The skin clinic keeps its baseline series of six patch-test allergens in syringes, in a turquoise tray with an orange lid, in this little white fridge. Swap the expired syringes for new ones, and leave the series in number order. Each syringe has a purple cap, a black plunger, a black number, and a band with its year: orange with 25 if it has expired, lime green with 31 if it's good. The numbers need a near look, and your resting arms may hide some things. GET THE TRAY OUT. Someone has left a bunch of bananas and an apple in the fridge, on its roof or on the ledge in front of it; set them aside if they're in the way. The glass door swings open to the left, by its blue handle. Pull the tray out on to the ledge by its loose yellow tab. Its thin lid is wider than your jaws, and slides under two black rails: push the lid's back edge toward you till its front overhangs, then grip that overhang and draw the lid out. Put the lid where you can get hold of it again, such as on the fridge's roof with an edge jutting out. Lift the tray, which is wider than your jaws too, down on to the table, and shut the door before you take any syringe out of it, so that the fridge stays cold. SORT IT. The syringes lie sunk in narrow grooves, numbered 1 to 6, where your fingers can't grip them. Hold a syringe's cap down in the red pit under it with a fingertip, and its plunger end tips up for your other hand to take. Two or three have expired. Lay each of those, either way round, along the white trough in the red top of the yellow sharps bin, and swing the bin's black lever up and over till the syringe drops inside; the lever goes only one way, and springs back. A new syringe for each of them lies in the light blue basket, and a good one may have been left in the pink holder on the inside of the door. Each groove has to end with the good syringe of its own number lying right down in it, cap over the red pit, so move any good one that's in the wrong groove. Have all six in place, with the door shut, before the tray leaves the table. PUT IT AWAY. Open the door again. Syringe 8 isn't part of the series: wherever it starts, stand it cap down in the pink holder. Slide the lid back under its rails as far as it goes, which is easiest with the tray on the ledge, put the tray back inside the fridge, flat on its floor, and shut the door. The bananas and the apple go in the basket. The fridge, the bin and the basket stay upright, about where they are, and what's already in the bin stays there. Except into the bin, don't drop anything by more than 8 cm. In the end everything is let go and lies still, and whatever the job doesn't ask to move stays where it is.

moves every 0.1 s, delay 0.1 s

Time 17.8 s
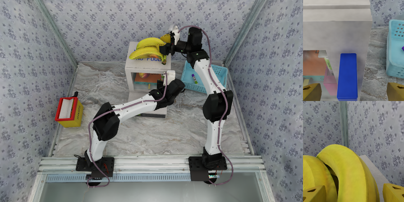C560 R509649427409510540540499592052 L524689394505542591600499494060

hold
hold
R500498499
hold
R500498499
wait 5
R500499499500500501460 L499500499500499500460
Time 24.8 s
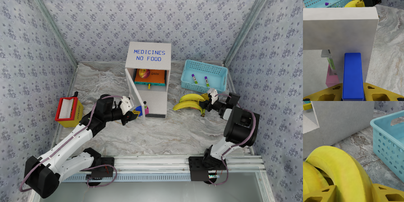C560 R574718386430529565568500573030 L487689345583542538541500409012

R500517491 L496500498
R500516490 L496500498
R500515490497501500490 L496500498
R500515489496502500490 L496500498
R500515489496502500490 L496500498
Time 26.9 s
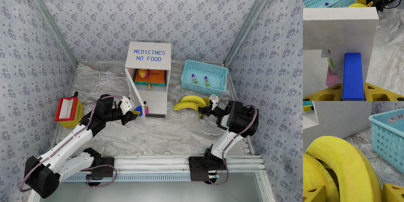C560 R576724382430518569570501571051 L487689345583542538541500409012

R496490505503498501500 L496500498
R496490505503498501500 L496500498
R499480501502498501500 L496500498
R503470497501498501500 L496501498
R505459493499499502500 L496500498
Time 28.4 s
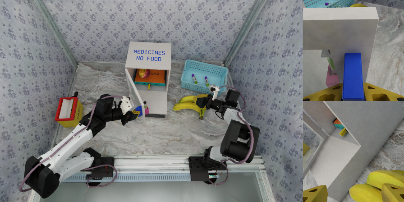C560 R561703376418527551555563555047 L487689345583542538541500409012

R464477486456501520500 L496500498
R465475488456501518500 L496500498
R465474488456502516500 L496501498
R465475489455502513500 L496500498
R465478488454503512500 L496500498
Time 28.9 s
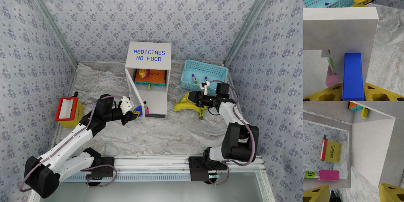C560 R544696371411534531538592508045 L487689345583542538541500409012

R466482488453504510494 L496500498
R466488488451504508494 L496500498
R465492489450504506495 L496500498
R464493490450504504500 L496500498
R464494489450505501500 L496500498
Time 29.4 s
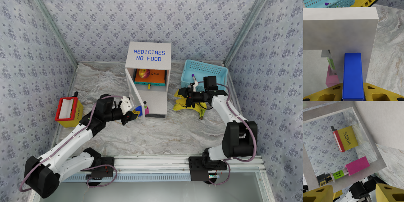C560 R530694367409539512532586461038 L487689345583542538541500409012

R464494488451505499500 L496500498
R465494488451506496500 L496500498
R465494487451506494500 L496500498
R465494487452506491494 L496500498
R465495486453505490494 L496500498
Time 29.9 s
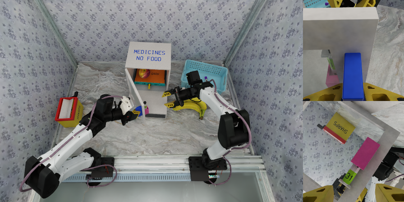C560 R512694362412546488535545418034 L487689345583542538541500409012

R467495487457504489495 L496500498
R470495488461504490500 L496500498
R477494489469503491500 L496500498
R483494490475503493500 L496500498
R492493493483502495500 L496500498
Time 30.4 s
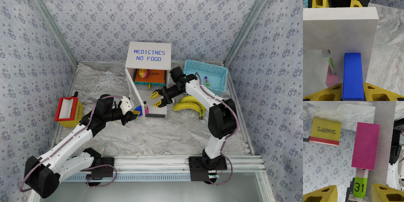C560 R500694360417549473536511408031 L487689345583542538541500409012

R498493495489502497500 L496500498
R501492496493501498500 L496500498
R501492496494501499500 L496500498
R501492496495500499500 L496500498
R501492496496500500500 L496500498
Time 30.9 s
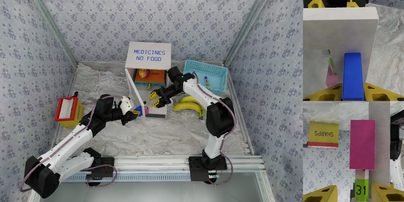C560 R500694359418549471535504406031 L487689345583542538541500409012

R501493497497500500500 L496500498
R501496496 L496500498
R501497497 L496500498
R500497499 L496500498
R500497500 L496500498
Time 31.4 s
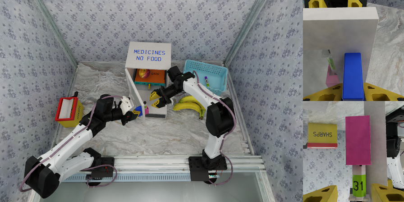C560 R500693358418549470535501406031 L487689345583542538541500409012

R499497500 L496500498
R499498500 L496500498
R499498500 L496500498
R499498500 L496500498
L496500498
L496500498
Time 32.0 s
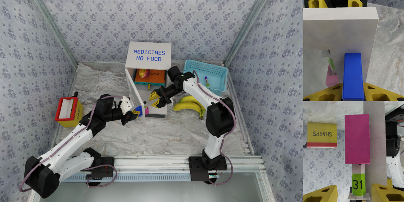C560 R500693358418549470535501406031 L487689345583542538541500409012

L496500498
L496500498
L496500498
R496500498501498500500 L496500498
R491501496501497500500 L496500498
R488501493500496500500 L496500498
R485503492500495500500 L496500498
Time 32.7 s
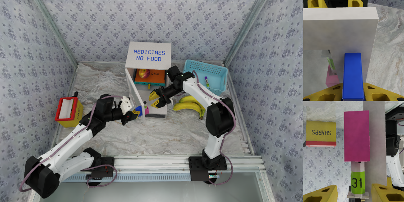C560 R498692357418548468537501407031 L487689345583542538541500409012

R485505494500496500500 L496500498
R486506495500496500500 L496500498
R488508497 L496500498
R488509499 L496500498
R489511499 L496500498
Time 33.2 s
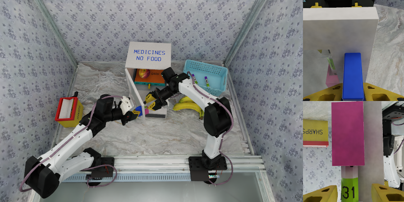C560 R494693354420548464541501409031 L487689345583542538541500409012

R490513498 L496500498
R494513498 L496500498
R497514498 L496500498
R500513499 L496500498
R500512498 L496500498
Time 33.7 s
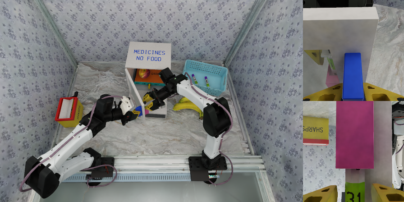C560 R491693354419547465541503409031 L487689345583542538541500409012

R501513498 L496500498
R501513498498500498500 L496500498
R501511498 L496500498
R500508499 L496500498
R499505500 L496500498
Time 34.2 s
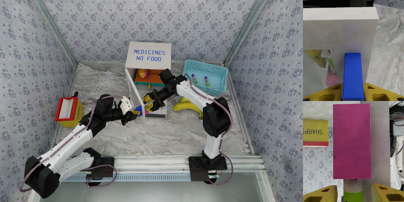C560 R492695354420547464541501409031 L487689345583542538541500409012

R499503500 L496500498
L496500498
L496500498
L496500498
R501501500500500499469 L496500498
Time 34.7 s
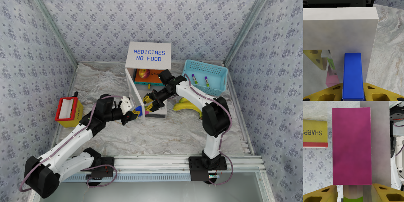C560 R491696353420547464542501409031 L487689345583542538541500409012

R501500500500500499469 L496500498
R501501500500500499485 L496500498
R501500500500500499485 L496500498
R501500501500500499485 L496500498
L496500498
R501491500 L496500498
R502483498499500499490 L496500498
R502473498 L496500498
R502465498 L496500498
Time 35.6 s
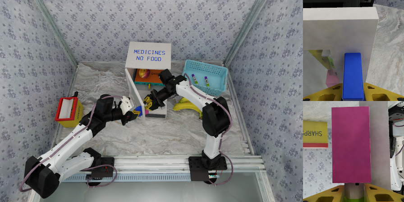C560 R491694354420548464541500409015 L487689345583542538541500409012

R502462498 L496500498
R502463498 L496500498
R502468498500500500490 L496500498
R502473499501500501490 L496500498
R502483498 L496500498
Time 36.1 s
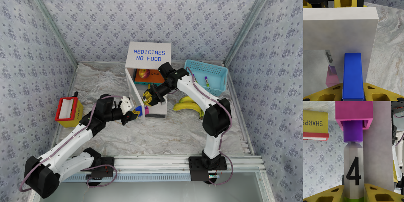C560 R491682354420548464541501409016 L487689345583542538541500409012

R502488499 L496500498
R511490502 L496500498
R520488506501499501490 L496500498
R522488509 L496500498
R522488511502500501490 L496500498
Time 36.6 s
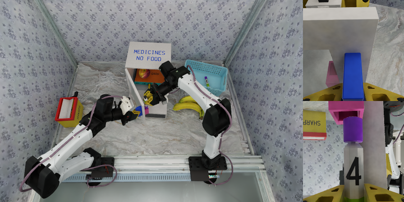C560 R494681355421549463542499409016 L487689345583542538541500409012

R516490505 L496500498
R509490500 L496500498
R505490499 L496500498
R504490501501500503490 L496500498
R504490502502500503490 L496500498
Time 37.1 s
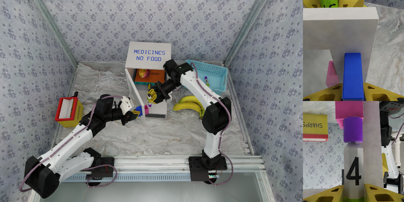C560 R497681356422550463542499409016 L487689345583542538541500409012

R503490502502500503490 L496500498
R503490502501500503490 L496500498
R502492500 L496500498
R501494499 L496500498
R500497498 L496500498
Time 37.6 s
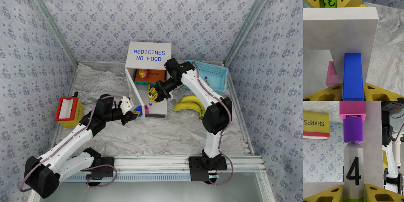C560 R498679357421549464542501409016 L487689345583542538541500409012

R499497499 L496500498
R499497499 L496500498
R500498499 L496500498
L496500498
L496501498
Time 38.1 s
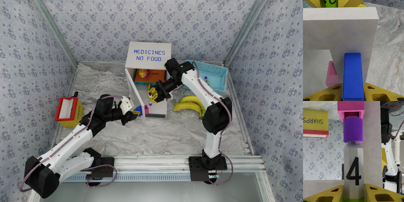C560 R498679356420548463542500409016 L487689345583542538541500409012

L496500498
R514507498518493498490 L496500498501500500529
R529514496535486497490 L496500498501500500529
R542527495549479493490 L496500498501500500522
R550536493557475489490 L498500496
R549542493559473487490 L499500495
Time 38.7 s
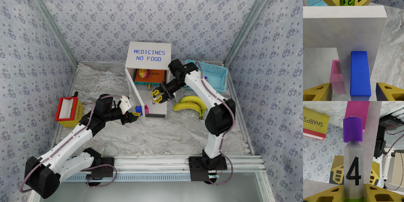C560 R507684355425559470555529421015 L486689345582542539543500410040

R545547498559472486490 L499501495
R544550503559471484490 L487497490498501501500
R543550508559470483490 L474492484496500502500
R543549511559469481490 L473476490492490507493
R544547514558469479490 L480460496489482512493
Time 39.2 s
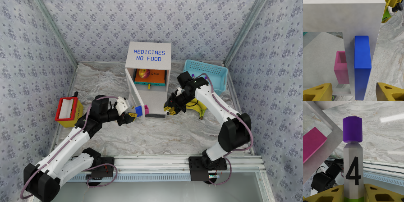C560 R526704347444582491582554478016 L479685343578546543548500412035

R542547516557468476490 L494446509485472517485
R540547518555468474490 L499449518480463520489
R536548519553468471490 L511470530475457522484
R532547520552469470490 L518493540471454524489
R524542521545473474490 L524509544472455523489
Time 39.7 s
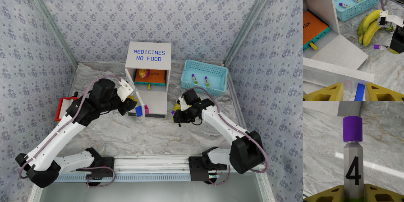C560 R539723345463591515590531532016 L489662350556565551570496429013

R519537523540479479490 L527512543475458521495
R511529526531487486490 L522513534483466516492
R506525525524493491490 L519515526488474512495
R502516525519497495490 L507532513492482509500
R500514522515499496490 L502541507496488505500
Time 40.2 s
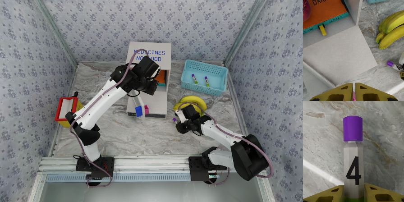C560 R544738345471591530584509554016 L503667367527584548590496457000

R501512517512500496490 L493543498498492505500
R501510515511501497490 L492530498502494501500
R502509513510501497490 L488503496507494496500
R502509512509501496490 L481489492508494494500
R503506511509501496490 L468487486507492496500
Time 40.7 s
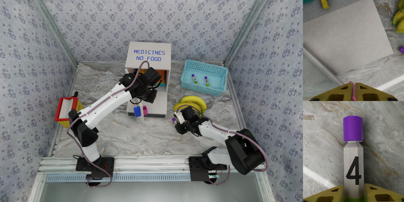C560 R544743347471590532583507555016 L498683363518589542592500461000

R503503511509501496490 L458490481506491498500
R504501510509501497490 L449494481505491499500
R503501510508501497490 L443496485504490500500
R504501509508501496490 L439497493504490501500
R504501509508501496490 L439499497503492502500
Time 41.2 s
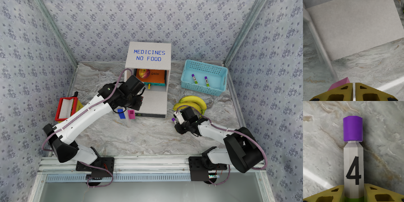C560 R544743347471590534583506555016 L479681353518587546595498468000

R503500508507501497490 L440502501502495503500
R502499508506501498490 L441503504501498503500
R502499506504501499490 L444504509500499503500
R501499503 L446503513501500502500
L448503520501498502500
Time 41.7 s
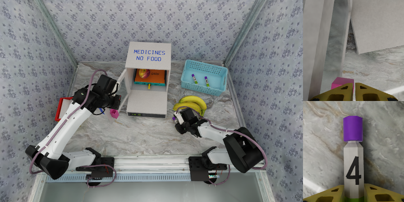C560 R545744349474588539584500555016 L453682356512586549598499478000

L450502526501497501500
L455500534502496501500
L457499542502496501500
L466497547503497501500
L471491550505497500500
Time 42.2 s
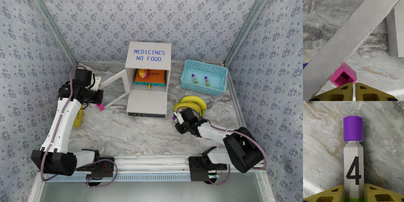C560 R545744349474588540584500555016 L431685364505589546600500490000

L481489543507499500500
L485489538507499500500
L492489528507500500500
L497490522506500500500
L499490518506500500500
